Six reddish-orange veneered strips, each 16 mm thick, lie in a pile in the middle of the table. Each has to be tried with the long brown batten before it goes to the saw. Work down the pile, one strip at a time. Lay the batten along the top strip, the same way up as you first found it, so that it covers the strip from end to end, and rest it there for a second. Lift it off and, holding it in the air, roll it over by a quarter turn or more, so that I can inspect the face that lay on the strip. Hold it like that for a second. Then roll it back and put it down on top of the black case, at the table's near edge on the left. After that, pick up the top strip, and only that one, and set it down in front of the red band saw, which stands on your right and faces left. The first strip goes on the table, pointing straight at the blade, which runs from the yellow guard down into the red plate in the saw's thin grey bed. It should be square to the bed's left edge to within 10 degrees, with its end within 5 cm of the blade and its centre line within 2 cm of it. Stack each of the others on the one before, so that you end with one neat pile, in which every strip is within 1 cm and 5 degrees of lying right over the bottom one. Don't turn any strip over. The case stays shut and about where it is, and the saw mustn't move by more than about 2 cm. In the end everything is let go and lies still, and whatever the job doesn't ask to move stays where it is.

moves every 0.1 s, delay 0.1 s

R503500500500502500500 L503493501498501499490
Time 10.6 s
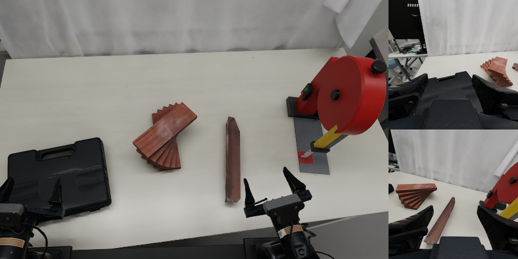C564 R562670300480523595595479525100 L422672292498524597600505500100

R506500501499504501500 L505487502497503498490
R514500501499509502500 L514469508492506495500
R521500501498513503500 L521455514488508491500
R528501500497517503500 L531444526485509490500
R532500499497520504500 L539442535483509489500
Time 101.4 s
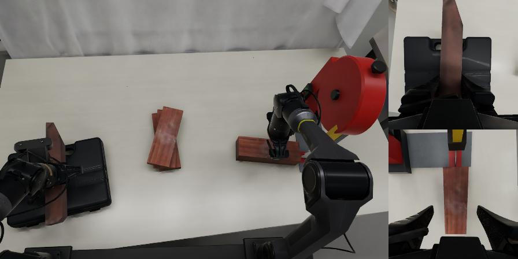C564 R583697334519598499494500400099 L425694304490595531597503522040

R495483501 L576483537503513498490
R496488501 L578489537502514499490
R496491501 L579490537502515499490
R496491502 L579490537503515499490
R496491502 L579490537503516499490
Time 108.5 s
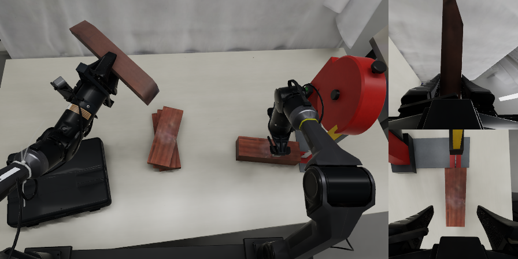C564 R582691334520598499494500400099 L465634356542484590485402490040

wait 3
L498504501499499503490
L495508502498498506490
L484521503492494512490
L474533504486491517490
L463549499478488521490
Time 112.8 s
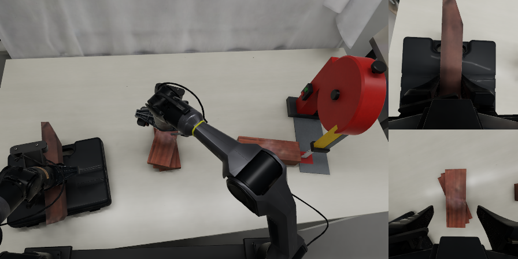C564 R497691341501597523598504480099 L420699304490593536596500526040

L499503496
L499502497
L500502498
hold
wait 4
R501506501 L500500500500500500540
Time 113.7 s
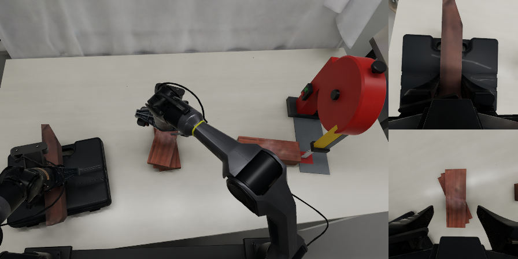C564 R497691341501597523598504480099 L420700303490593534596501527040

R501513502498500500500 L500500500500500500540
R502529504495500499500 L500499501500500500535
R502542504492500498500 L500499503501500499515
R501544505494500499500 L501498503
R500539505497500501500 L501498503
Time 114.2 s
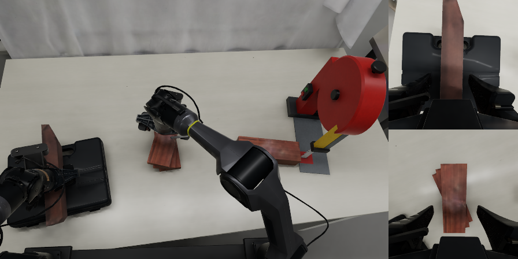C564 R498700341505598517598498480099 L420701302489594533597502526084

R499527504 L501498503
R500519502 L501498503
R501512501 L501498503
R502507501 L500498503
R502504501 L500498503
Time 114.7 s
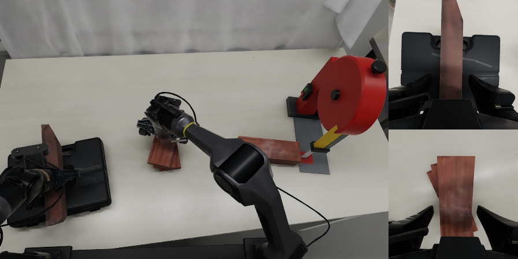C564 R497709342505599517598499481099 L420701302490594533597501526084

R503504501 L500499503
R503504500 L500499502
R503504500
R502502500
hold
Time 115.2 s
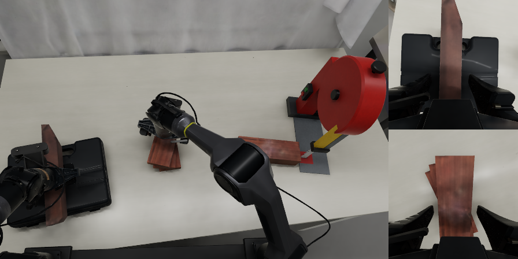C564 R498710342504599516598499480099 L420700303490594534597501526084

hold
hold
hold
hold
R500499500500500500460
R500499500500500500460
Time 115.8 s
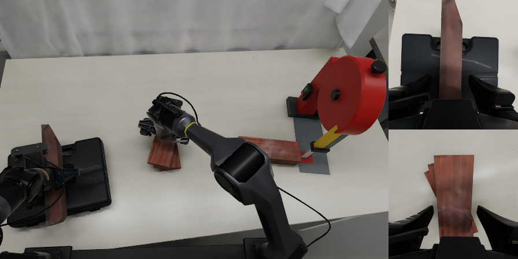C564 R498710342504599516598499480091 L420700303490594534597501526084

R499500500500500500467
R500499500500500500481
R500499500500500500481
R500500500500500500481
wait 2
R500492500
R500484500
R514469498500505500490
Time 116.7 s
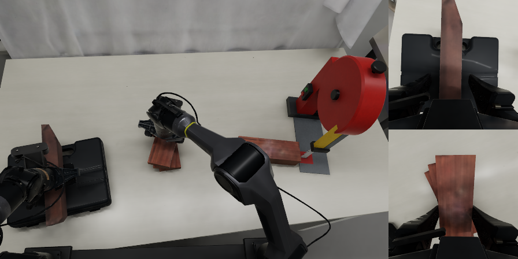C564 R498710342504599516598499480070 L420700303490594534597501526084

R527455498501511500490
R552457496501526501490
R571470492501538500490
R583484489500546500490
R586490488501549499490
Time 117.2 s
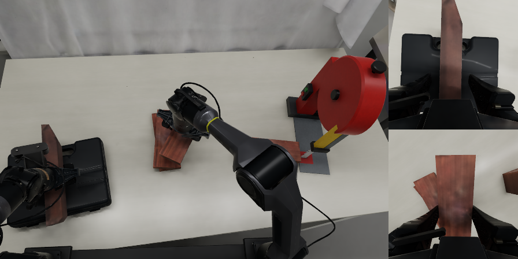C564 R515698341507599513588500453070 L420700303490594534597501526084

R585490490502549499490
R585489491503549499490
R584490491503548499490
R584491491502548499490
R582492491502543499490
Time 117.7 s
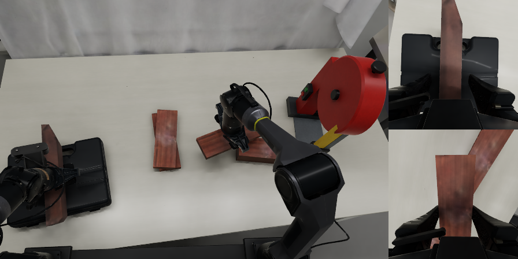C564 R551696337515599504537498407070 L420700303490594534597501526084

R581493491502539498490
R568503490501525498490
R557513491501514498490
R535521495501505499490
R518524500
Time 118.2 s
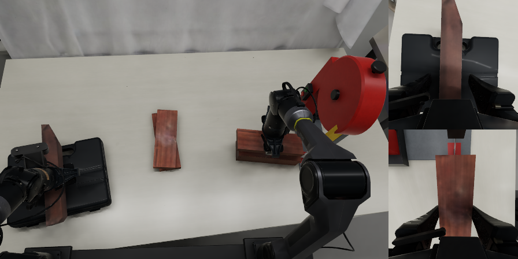C564 R580697333516599497494498400070 L420700303490594534597501526084

R507521502
R503517501
R503511501
R504508500
R503506500
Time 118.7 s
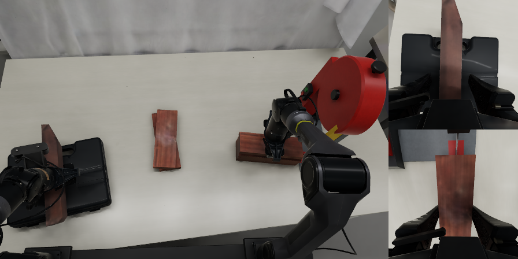C564 R582704334515599499494500400070 L420700303490594534597501526084

R503505500
R503504500
R503503499
R503502499
R503502499
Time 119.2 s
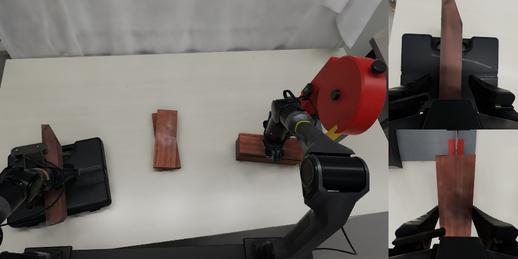C564 R582705334515599499494500400070 L420700303490594534597501526084

R503501500
R502501500
hold
hold
hold
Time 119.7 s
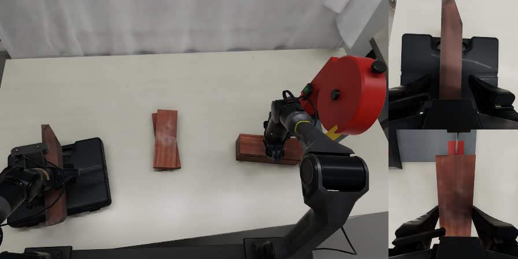C564 R583706334516599498495499400070 L420700303490594534597501526084

hold
R500500500500500500530 L500500500500500500460
R500500500500500500530 L500500500500500500460
R500500500500500500522 L500500500500500500460
L500500500500500500470
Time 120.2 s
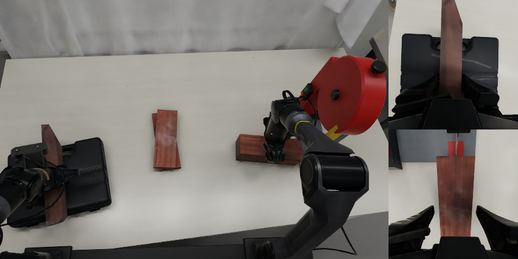C564 R583706334517599498495499400097 L420700303490594534597501526045

L500500500500500500481
L500500500500500500481
L500500500500500500481
R500494500
R500487500
R499471501502500499500 L500493500
R498456501503500498500 L501486500
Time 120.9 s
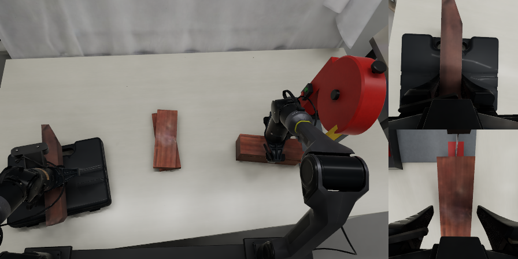C564 R583704334517599499494499400099 L420700303490594534597501526040

R496453501503500497500 L513472505500501501490
R495456500503500496500 L526460512502502500490
R494468499502499497500 L550466524503505499490
R495476498 L566477531503507500490
R496485499 L575490534502508500490
